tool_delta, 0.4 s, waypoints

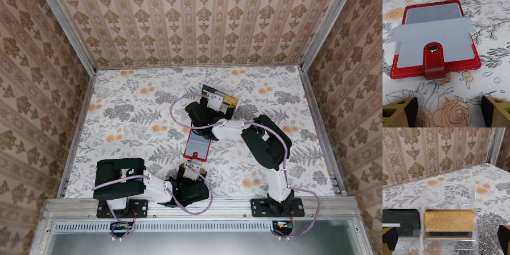R 103 823 588, 50 20 84, 86 -2 -51, 94. L -19 941 324, 26 51 82, 94 6 -33, 59. Camera 954, -3 87 49, 100 3 0

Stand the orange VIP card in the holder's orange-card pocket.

R500500500500500500501 L570489444506510491501
